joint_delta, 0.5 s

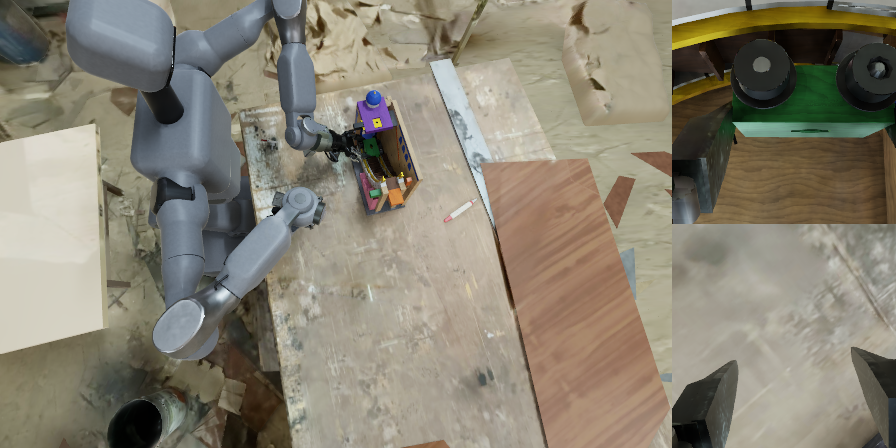R joints -101 -19 73 126 10 18 -66, 340 -197 112, 9 25 -97, 38 89 26, 60. L joints -46 -74 94 -114 41 30 74, 550 51 86, 79 12 -60, -16 99 -2, 70. Camera 379 -507 1088, 3 26 -96, 100 -8 1

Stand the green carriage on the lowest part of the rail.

R500500500500500500500501 L525504495504526499511459
